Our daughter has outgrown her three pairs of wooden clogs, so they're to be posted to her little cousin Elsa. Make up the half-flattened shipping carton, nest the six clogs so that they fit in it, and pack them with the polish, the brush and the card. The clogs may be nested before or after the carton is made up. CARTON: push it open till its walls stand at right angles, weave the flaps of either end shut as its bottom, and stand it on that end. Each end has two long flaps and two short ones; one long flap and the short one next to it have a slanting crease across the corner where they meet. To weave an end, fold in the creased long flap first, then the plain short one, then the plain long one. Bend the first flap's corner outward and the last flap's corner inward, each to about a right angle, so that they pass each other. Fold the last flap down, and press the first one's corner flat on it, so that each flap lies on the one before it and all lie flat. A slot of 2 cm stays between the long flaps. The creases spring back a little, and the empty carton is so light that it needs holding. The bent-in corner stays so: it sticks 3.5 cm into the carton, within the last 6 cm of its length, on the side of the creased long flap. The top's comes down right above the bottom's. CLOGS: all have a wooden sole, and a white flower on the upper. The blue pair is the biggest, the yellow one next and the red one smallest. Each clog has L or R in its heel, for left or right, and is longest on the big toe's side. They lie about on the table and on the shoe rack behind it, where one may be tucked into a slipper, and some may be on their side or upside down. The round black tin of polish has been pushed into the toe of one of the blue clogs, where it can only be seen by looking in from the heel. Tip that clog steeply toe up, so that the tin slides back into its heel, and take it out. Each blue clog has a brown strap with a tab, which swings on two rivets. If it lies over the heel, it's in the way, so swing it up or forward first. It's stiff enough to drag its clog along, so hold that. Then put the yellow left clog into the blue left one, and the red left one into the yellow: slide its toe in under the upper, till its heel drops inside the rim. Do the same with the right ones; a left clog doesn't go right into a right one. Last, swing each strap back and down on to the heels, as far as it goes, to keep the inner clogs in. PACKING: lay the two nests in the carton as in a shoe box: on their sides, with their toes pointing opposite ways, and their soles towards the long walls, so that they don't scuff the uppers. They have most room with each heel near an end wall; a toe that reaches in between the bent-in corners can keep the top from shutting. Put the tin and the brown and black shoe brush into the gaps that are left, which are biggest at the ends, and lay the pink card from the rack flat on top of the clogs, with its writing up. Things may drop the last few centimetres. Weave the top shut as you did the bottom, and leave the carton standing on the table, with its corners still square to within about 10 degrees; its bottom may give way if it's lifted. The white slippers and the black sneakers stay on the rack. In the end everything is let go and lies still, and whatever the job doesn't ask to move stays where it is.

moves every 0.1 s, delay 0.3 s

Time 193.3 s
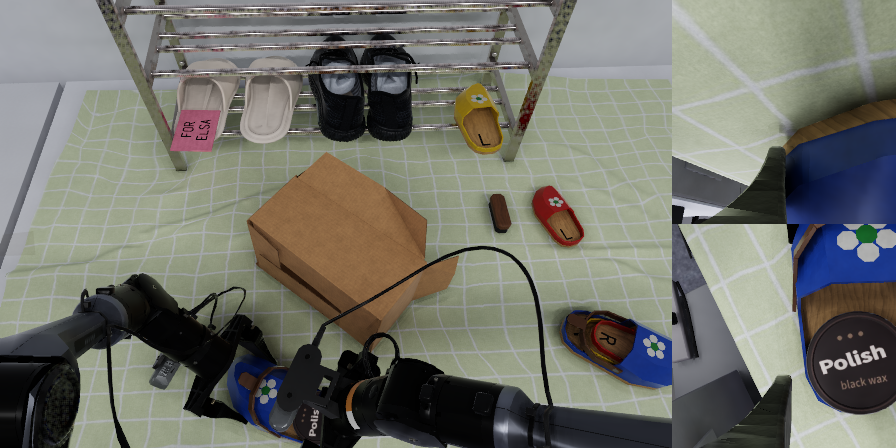C557 R496673289462592514538502592088 L473689301558578475539500592083

R496516503 L500502498
R498512502 L500502498
R498510502 L500502498
R498509501 L500502498
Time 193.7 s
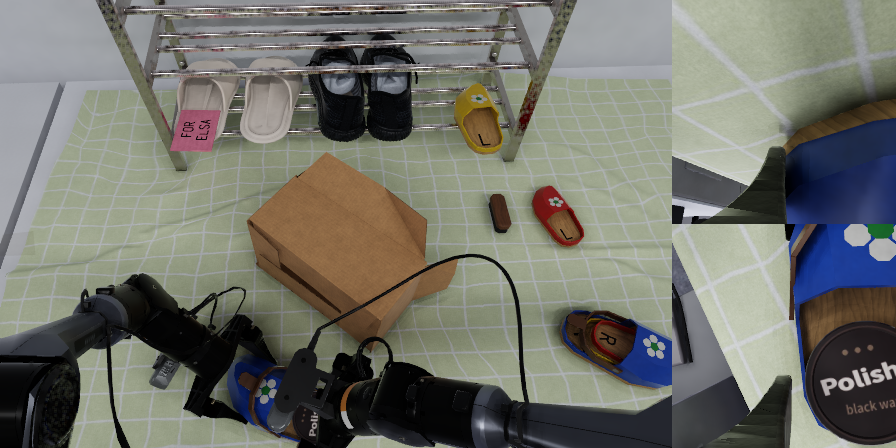C557 R494680290461591514537501593088 L473689301558578475539501592083

R497510501 L500502498
R497510501 L500502498
R497509501 L500501499
R498506501 L500502498
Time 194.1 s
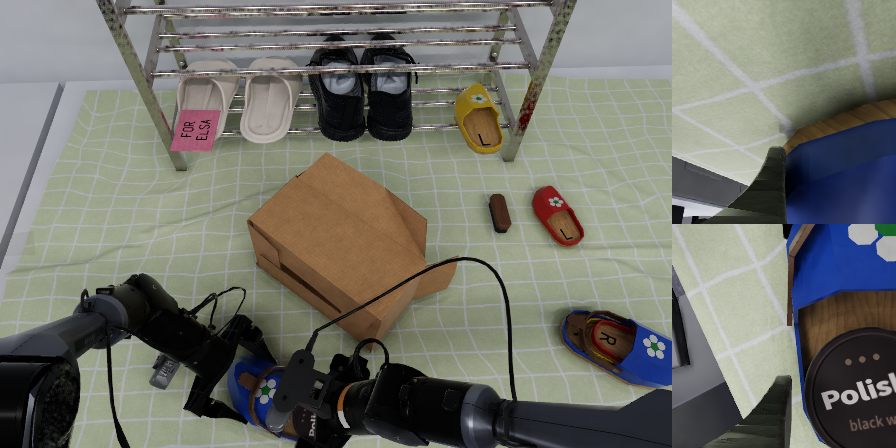C557 R493682291461591514537501593088 L473689301558578475539501592083

R498504500 L500502498
R499502500 L500501498
L500501498
R499501500501499501460 L500502498
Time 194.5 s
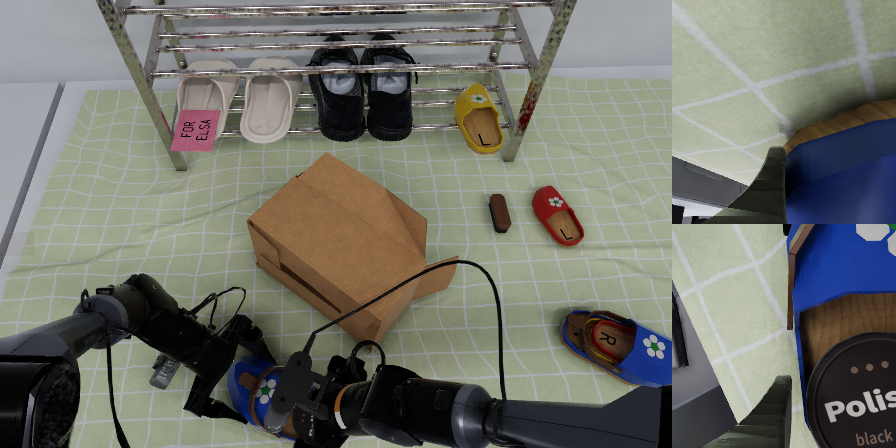C557 R493685291461591514537501593088 L473689301558578475539501592083

R499501500501499501460 L500501499
R500501500501499501460
R500501500500499501460 L500501498
R500501500500500500460 L500501498
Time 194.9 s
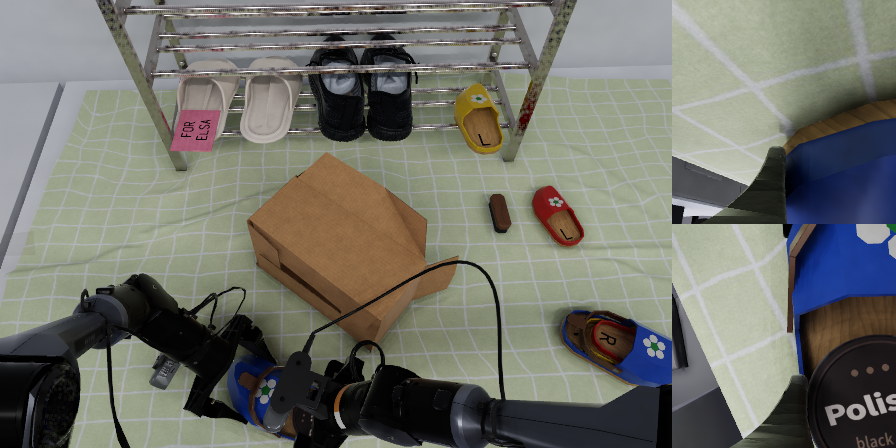C557 R492685291461591515537501593072 L473689301558578475539501592083

R500500500500500500460 L500501498
L500501498
hold
hold
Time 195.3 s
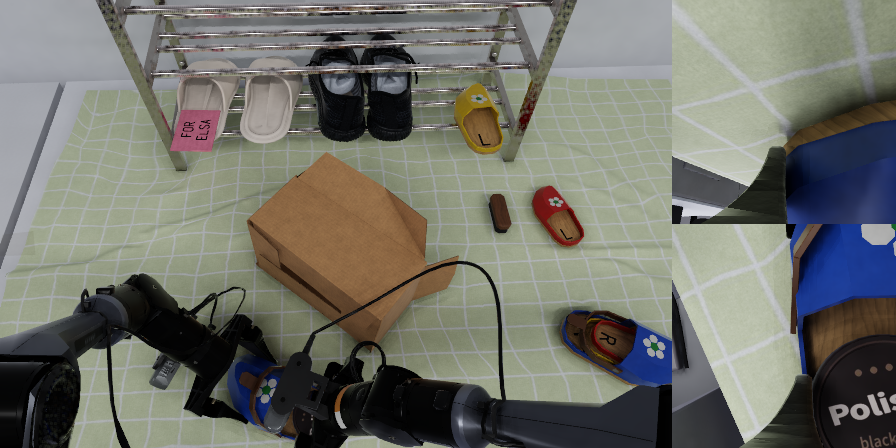C557 R492685291460591514536501593069 L473689301558578475538501592083

L500501498
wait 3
L500501498
R503490499
R505479498
R515465494 L500501498
R523453492
R534461495501504500490
R541476499500509499490
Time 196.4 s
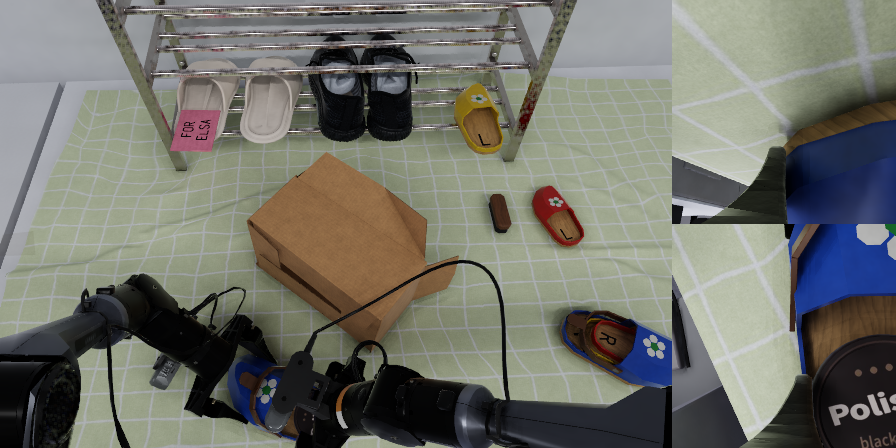C557 R493683291460591514537502593069 L473689300558578475538501592083

R544489503500512498490
R545496506500514498490
R545500508500515499490
R544502509500516500490
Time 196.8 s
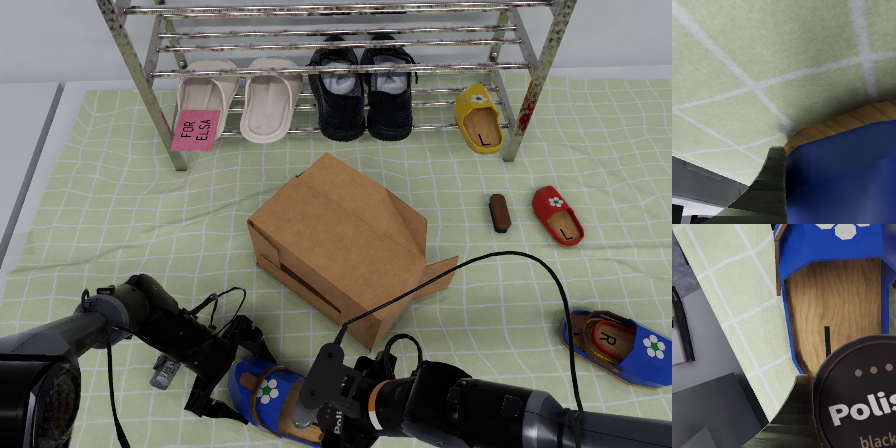C557 R503672290460590517542502591069 L473689300558578475539501592083

R544502509501516500490
R542501510501516501490
R541501511502516501490
R541502511502516501490
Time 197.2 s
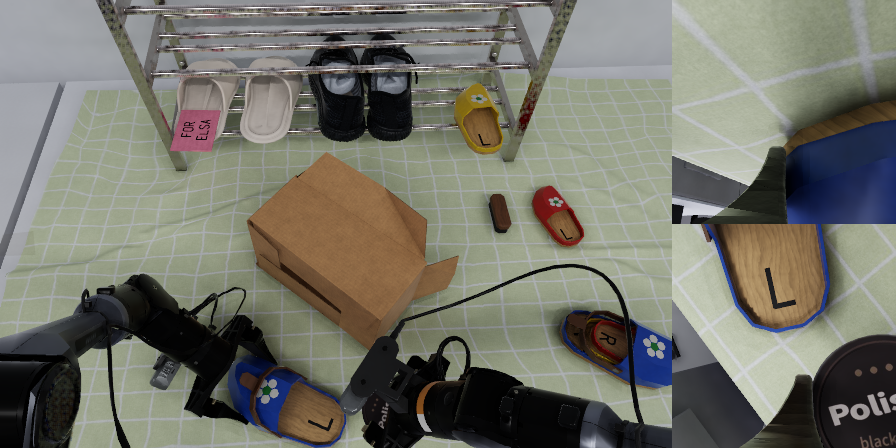C557 R518674292467592522557501582069 L473689300558578475539501592083

R541502511501517501490
R541502510501516501490
R541502510501516501490
R542502510502516501490
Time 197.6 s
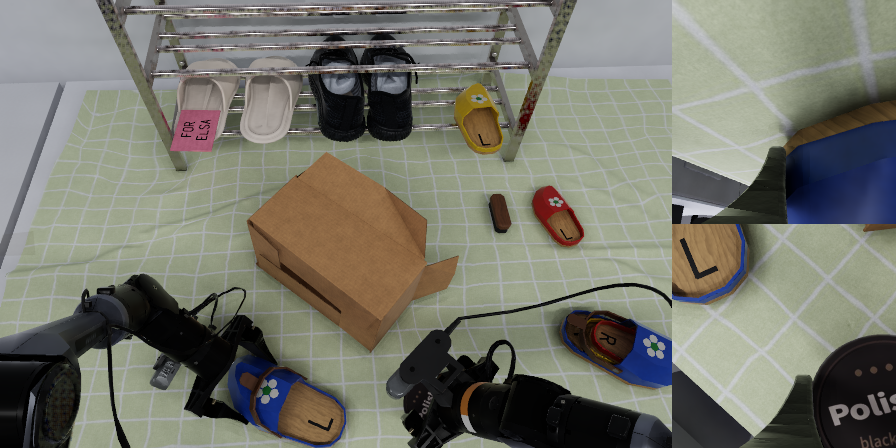C557 R532676295472592529572500570069 L473689300558578475539501592083

R541503510502516501490
R542503510502516500490
R542503510501515500490
R541503509501515500490
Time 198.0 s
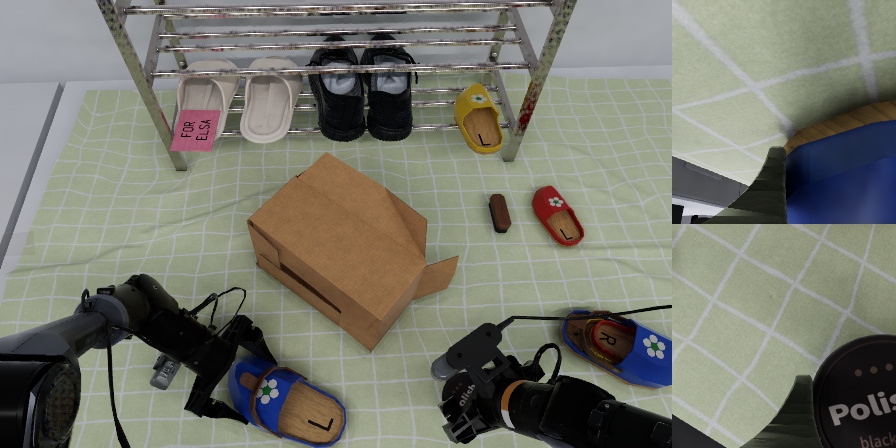C557 R546678298478592533584500555069 L473689300558578475539501592083

R541504509501515500490
R539504508501515501490
R536503507501513501490
R526501506501509501490
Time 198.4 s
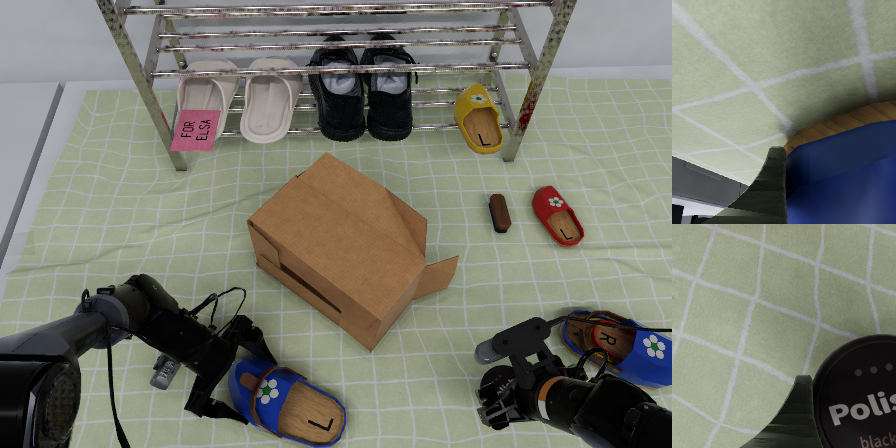C557 R561680301486592537593499537069 L473689300558578475539501592083

R518505504501506501490
R512508504502504501490
R510510504502503500490
R508510503501503500490
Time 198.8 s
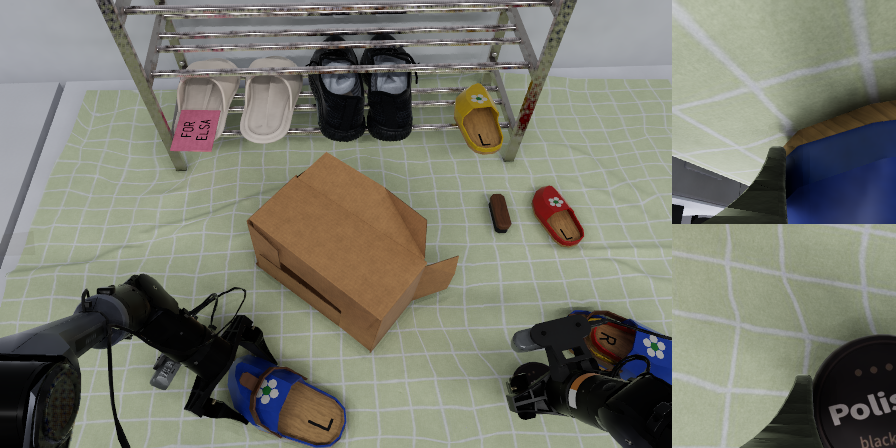C557 R572682303491592539597499523069 L473689300558578475539501592083

R507508503
R504507502
R502508502
R501509501
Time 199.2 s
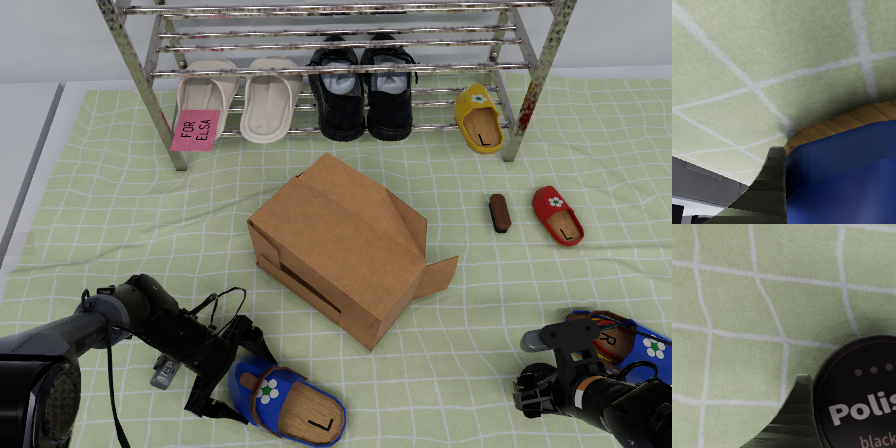C557 R575685304492591540598500519069 L473689300558578475539501592083

R501509501
R501506501
R502506499
R503505497
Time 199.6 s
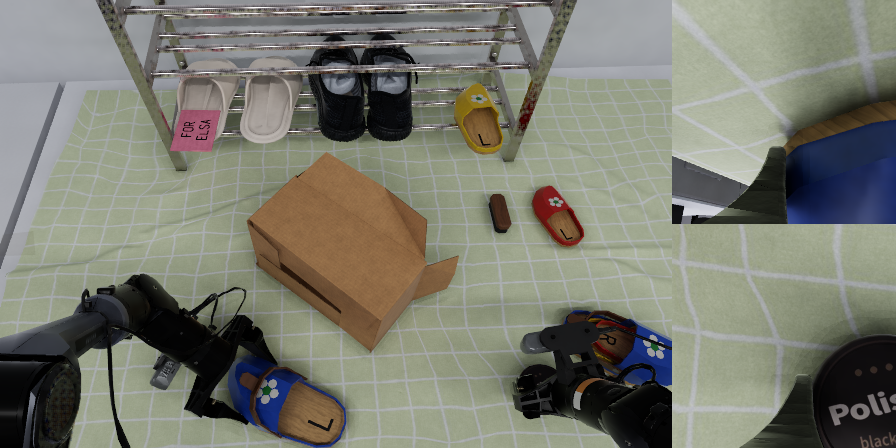C557 R575687305492591541598500518069 L473689300558578475539501592083

R503505496497500498520
R503505495497500498520
R503504495498500498516
R502502497
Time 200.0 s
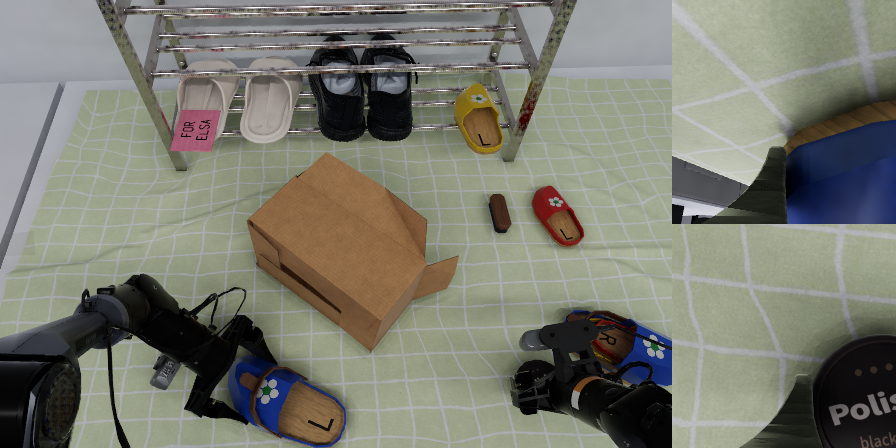C557 R575687306491590543598501518071 L473689300558578475539501592083

R501501498
hold
hold
hold
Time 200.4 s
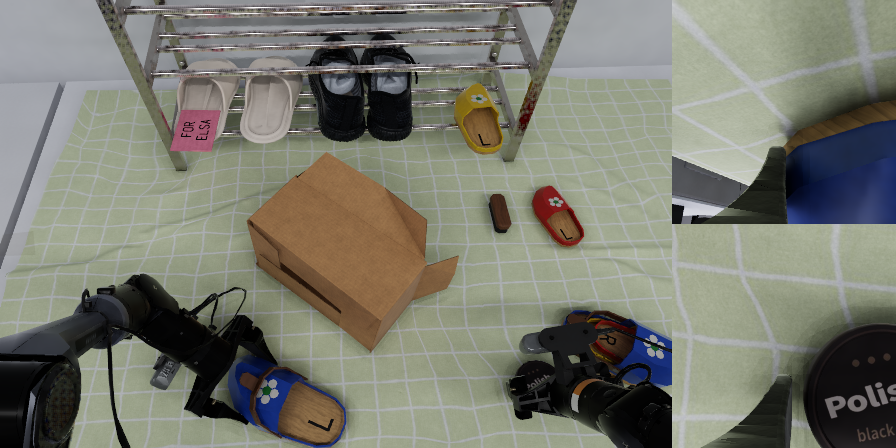C557 R576689305493591541598500518087 L473689300558578475539501592083

hold
hold
hold
R501484498
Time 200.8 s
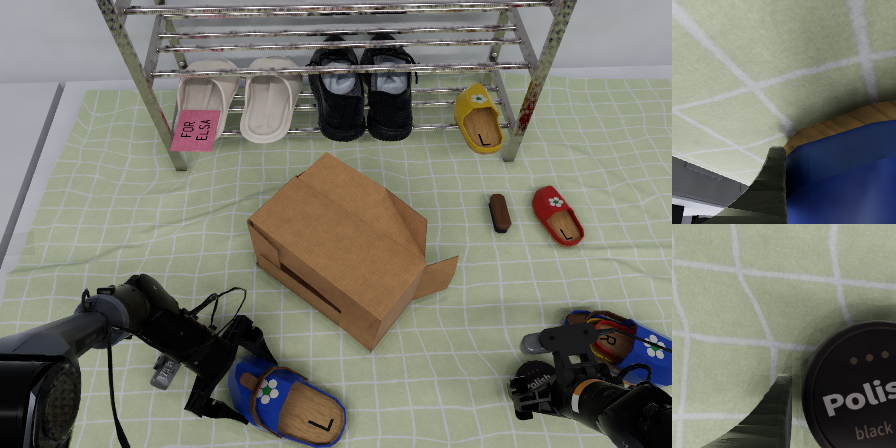C557 R576689305493591541598499517087 L473689300558578475539501592083

R502469495
R500467511503500501491
R497473528505501503491
R496478542508501503495
R497481548509501503500
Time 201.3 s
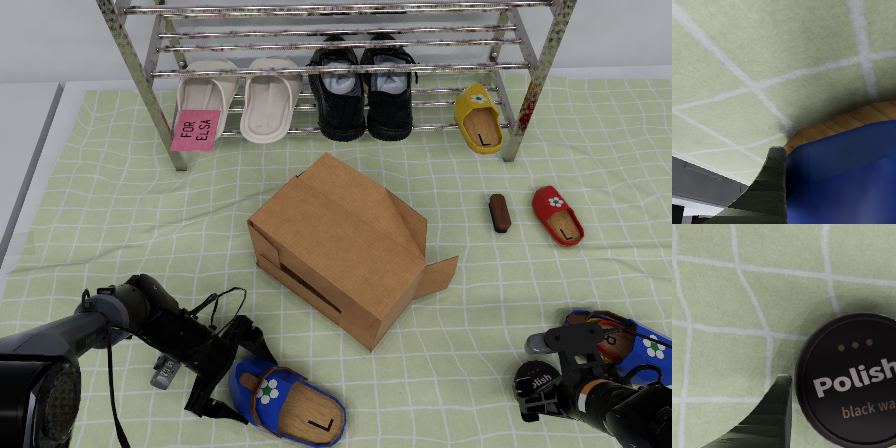C557 R577685303494591540598498518086 L473689300558578475539501592083

R497483550509501502500
R497483552509501502500
R498486538508501502500
R498487538508501502500
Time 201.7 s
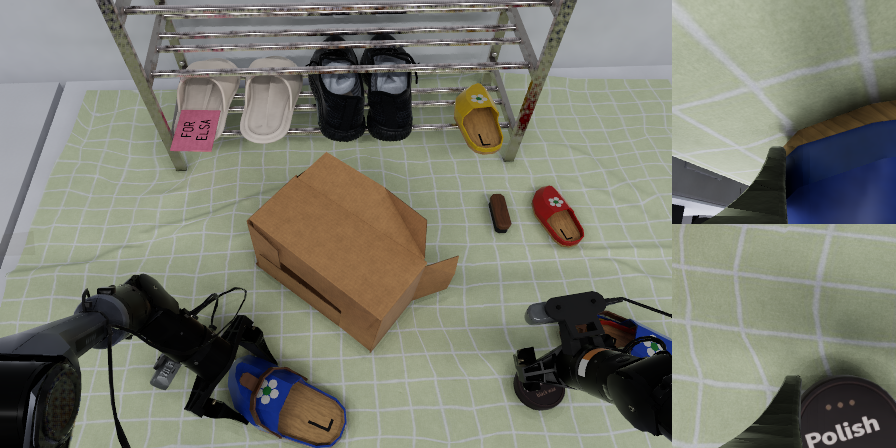C557 R576679314493590544598499518079 L473689300558578475539501592083

R499486541508502502500
R499484549509502503500
R499485538508502502500
R499486538508502502500
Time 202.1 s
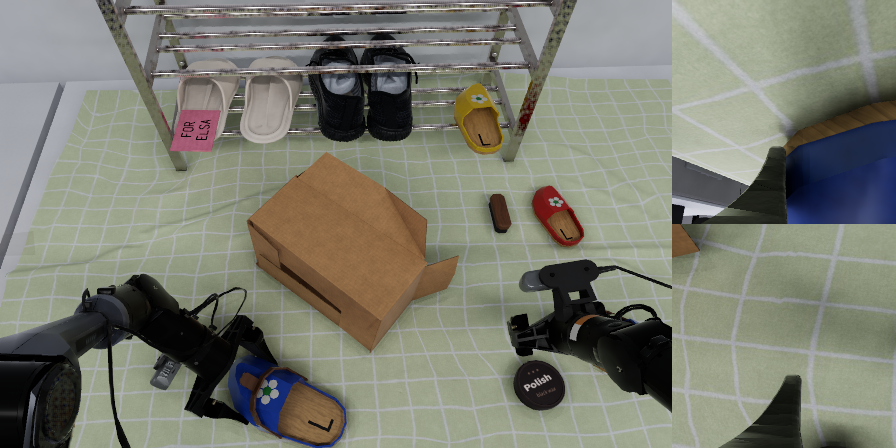C557 R575677325493587549598499517079 L473689300558578475539501592083

R499485542508502502500
R500483549510502502500
R500485538508501502500
R500485538508501502500
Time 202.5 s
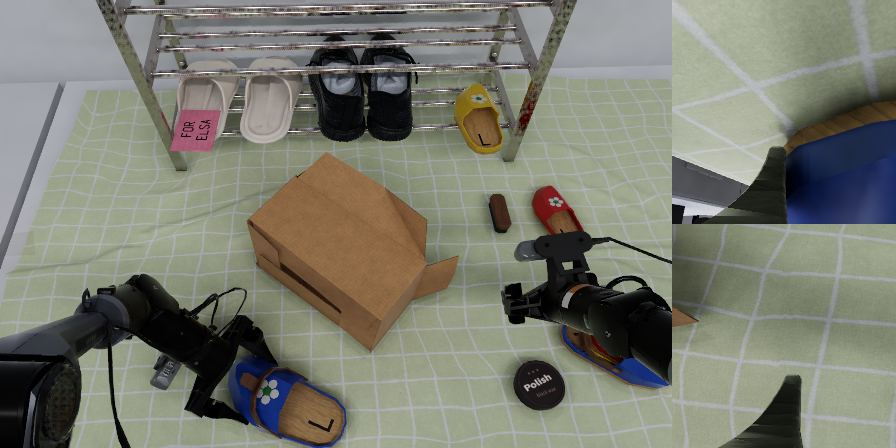C557 R574674336492584553599499516079 L473689300558578475539501592083

R500485541508502502500
R500482549510502502500
R501485537508502502500
R502485538508502501500
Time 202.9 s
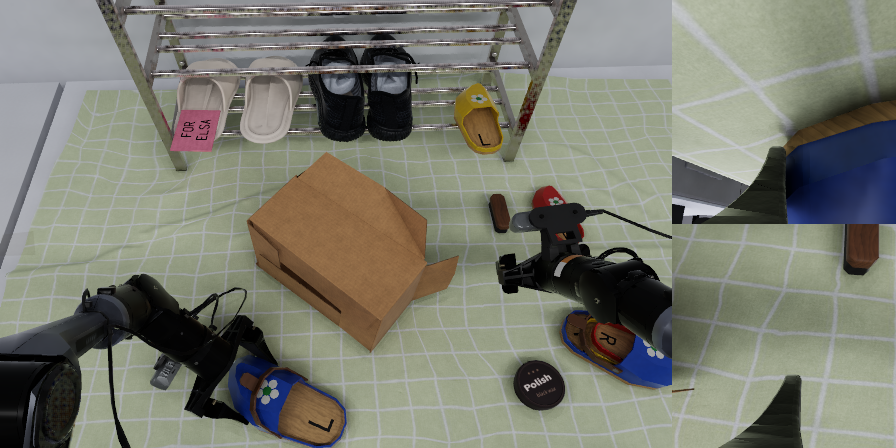C557 R573672347491581557599500515079 L473689300558578475539501592083

R501485542508502501500
R501483549509502502500
R502485537508501501500
R502486537507501501500
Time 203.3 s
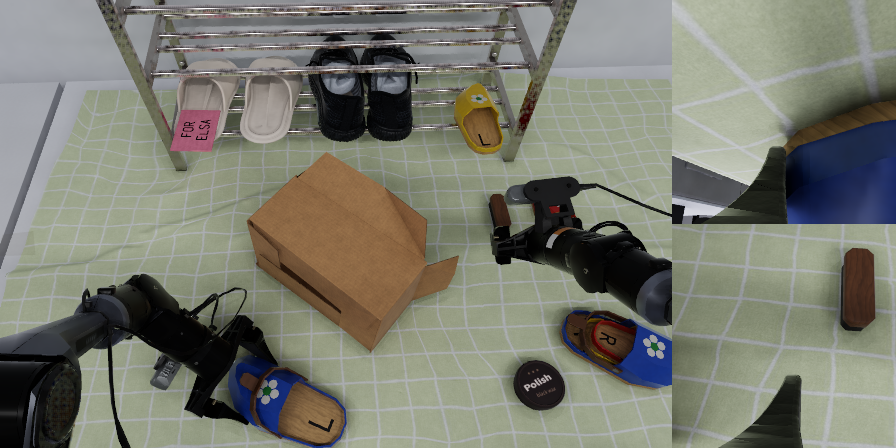C557 R572670359491578562599500514079 L473689300558578475539501592083

R501486541507501501500
R500485549507501501500
R501488535505501501500
R501490534504501501500
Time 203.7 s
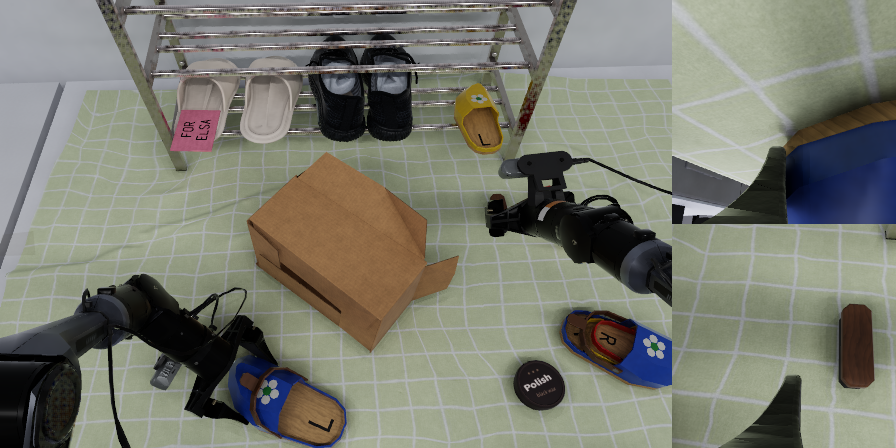C557 R571668370491575565599499514079 L473689300558578475539501592083

R501491538504501501500
R501490542504501501500
R502490533504501501500
R502491528503501501500
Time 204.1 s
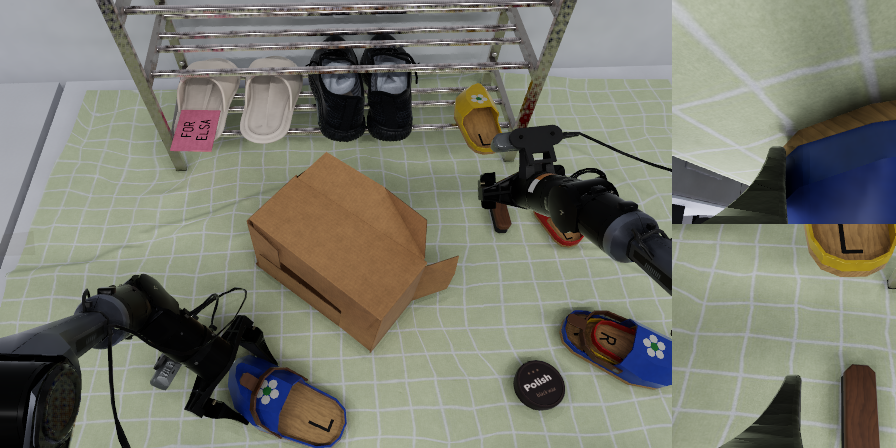C557 R570666384491572568599499514079 L473689300558578475539501592083

R502491525503501501500
R503491525503501501500
R503491522503501501500
R503491518503501501500
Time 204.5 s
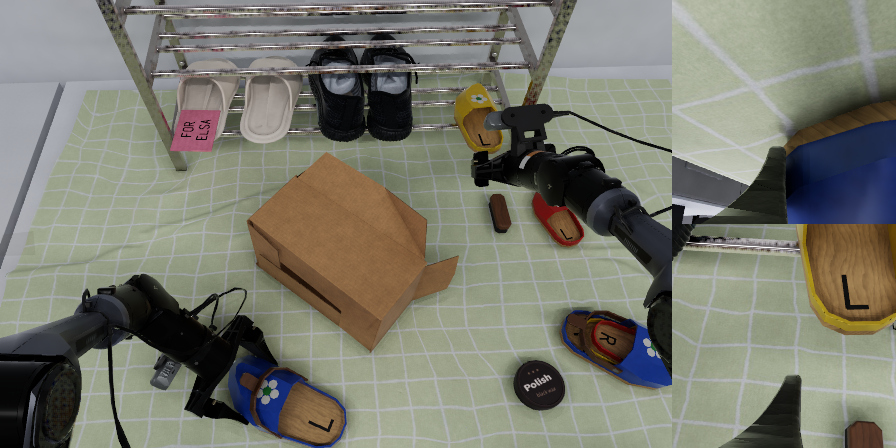C557 R569666392491571570599499514079 L473689300558578475539501592083

R503491515503500501500
R504491514
R504490514
R504491514503501501500
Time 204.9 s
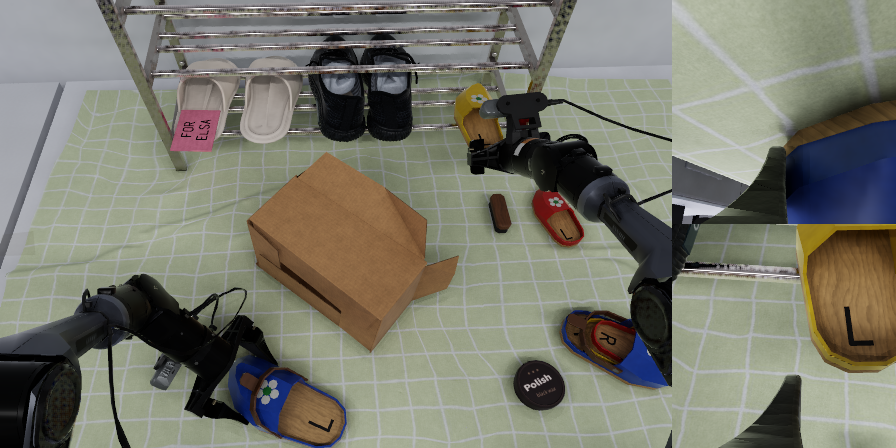C557 R568666398491571570599499514079 L473689300558578475539501592083

R504491513503501501500
R504491510
R504491507
R504491505
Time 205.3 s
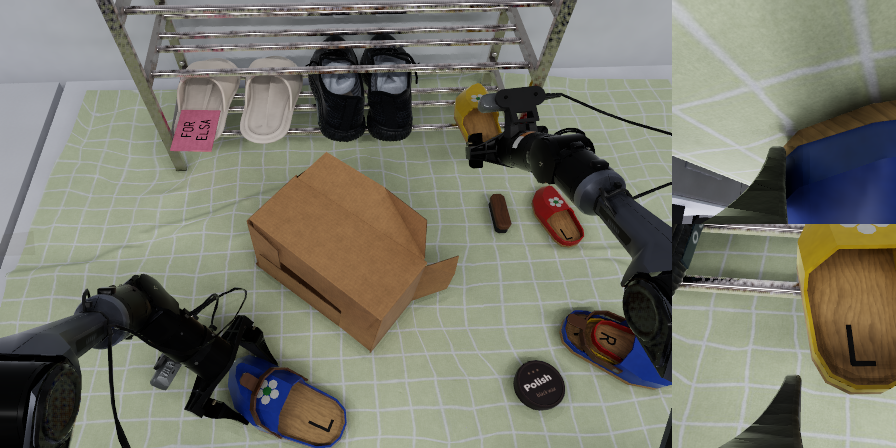C557 R568666401490570570599499515079 L473689300558578475539501592083

R504491505
R504491505
R504491505
R504492504
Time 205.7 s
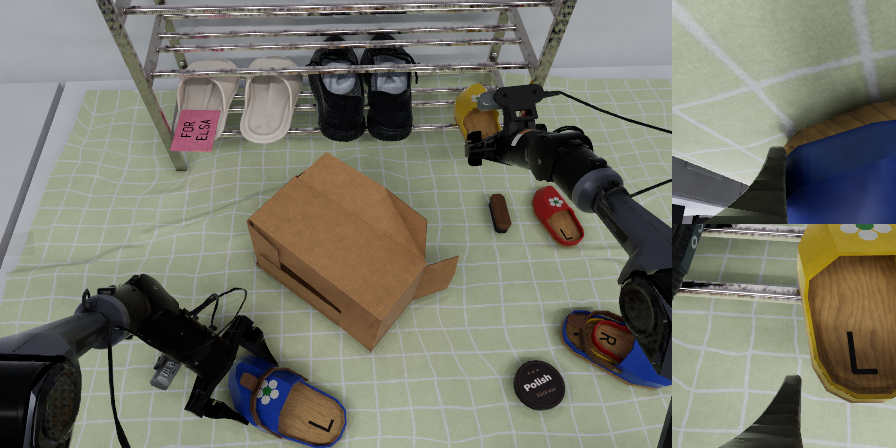C557 R568666402490570570599499515079 L473689300558578475539501592083

R503495503
R501497501
hold
hold
